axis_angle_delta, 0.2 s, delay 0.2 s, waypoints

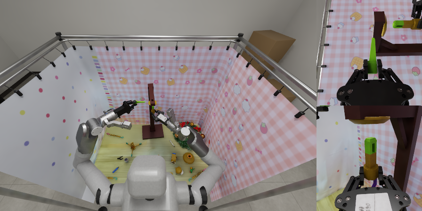R 466 -1 492, 62 78 12, 78 -62 -1, 26. L 433 115 617, 67 -75 0, 0 0 -100, 17. Camera -113 -31 1173, 69 0 -72, 0 -100 1

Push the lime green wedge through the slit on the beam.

right position: 0.0 0.0 0.0; rotation: 0.75 -0.54 -0.37 0.1; gripper: 1.4
left position: 1.0 -1.1 0.0; rotation: -0.99 0.14 0.05 0.4; gripper: 0.3
